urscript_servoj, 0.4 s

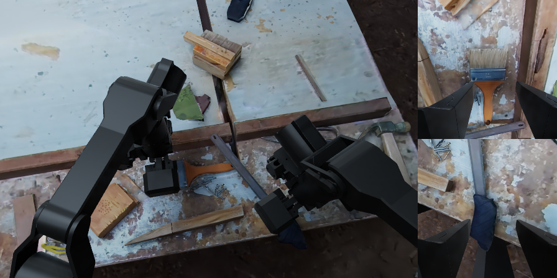R joints 29 101 79 -61 -1 0, 305 -135 108, 11 8 -99, 49 -87 -2, 49. L joints -25 131 123 -80 1 -120, 407 115 105, 1 -4 -100, 100 8 1, 44. Camera 161 42 748, 40 -3 -91, -8 -100 0
servoj([0.5116, 1.7692, 1.3871, -1.0574, -0.0155, 0.0074]) # right
rq_move(110) # right
servoj([-0.4326, 2.2944, 2.1473, -1.4045, 0.0261, -2.0880]) # left
rq_move(125) # left

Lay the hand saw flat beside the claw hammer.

servoj([0.5635, 1.7775, 1.4003, -1.0617, -0.0121, 0.0335]) # right
rq_move(104) # right
rq_move(124) # left
